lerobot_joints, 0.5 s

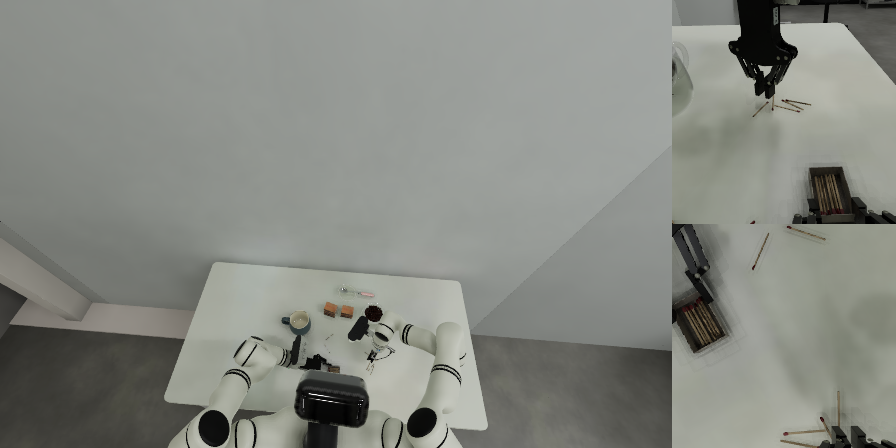R joints 56 85 -158 -77 71 57 2, 302 -201 29, 0 0 -100, 83 -56 0, 10. L joints -67 -122 -98 35 75 -68 158, 251 -17 16, -6 -78 -62, -100 8 1, 31. Camera -43 -13 1319, 62 -3 -79, -1 -100 3
{"right_j1.pos": 55.9, "right_j2.pos": 85.3, "right_j3.pos": -157.5, "right_j4.pos": -77.2, "right_j5.pos": 71.2, "right_j6.pos": 57.0, "right_j7.pos": 2.5, "right_grip.pos": 16, "left_j1.pos": -66.7, "left_j2.pos": -121.5, "left_j3.pos": -97.8, "left_j4.pos": 35.1, "left_j5.pos": 75.0, "left_j6.pos": -67.7, "left_j7.pos": 157.8, "left_grip.pos": 51}

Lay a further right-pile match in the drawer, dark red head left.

{"right_j1.pos": 55.1, "right_j2.pos": 85.7, "right_j3.pos": -156.8, "right_j4.pos": -77.2, "right_j5.pos": 70.3, "right_j6.pos": 57.7, "right_j7.pos": 2.5, "right_grip.pos": 18, "left_j1.pos": -66.7, "left_j2.pos": -121.5, "left_j3.pos": -97.8, "left_j4.pos": 35.1, "left_j5.pos": 75.0, "left_j6.pos": -67.7, "left_j7.pos": 157.8, "left_grip.pos": 48}
